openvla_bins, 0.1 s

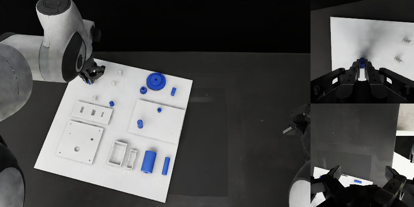R 249 97 507, 0 35 94, 1 94 -35, 85. L -208 -78 883, 0 38 92, 98 16 -7, 8. Camera 822, 0 -38 -93

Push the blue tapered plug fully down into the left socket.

128 128 128 128 128 128 255 128 129 125 128 128 128 1
